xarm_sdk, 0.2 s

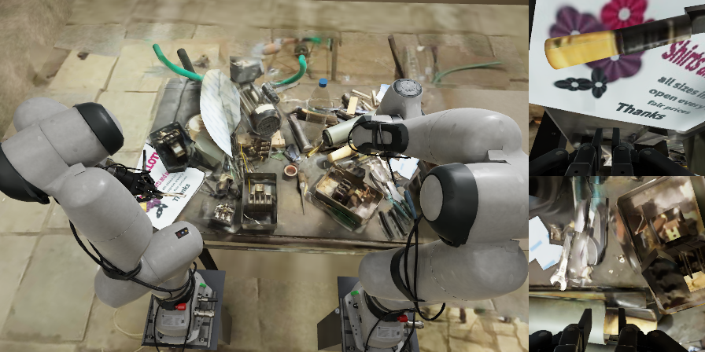R 470 -306 182, 14 -3 -99, -51 86 -10, 30. L 316 438 74, 0 -69 -73, 100 2 -2, 14. Camera -197 24 1115, 50 3 -86, 5 -100 -1
right.set_servo_cartesian([470.2, -306.0, 181.6, -174.1, 6.1, -148.9])
right.set_gripper_position(286)
left.set_servo_cartesian([316.3, 437.5, 73.6, -178.8, 43.5, 91.8])
left.set_gripper_position(129)

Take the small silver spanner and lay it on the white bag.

right.set_servo_cartesian([473.6, -345.5, 150.3, -172.0, 5.0, -156.6])
right.set_gripper_position(281)
left.set_servo_cartesian([318.9, 447.8, 40.4, -180.4, 43.7, 89.5])
left.set_gripper_position(1)
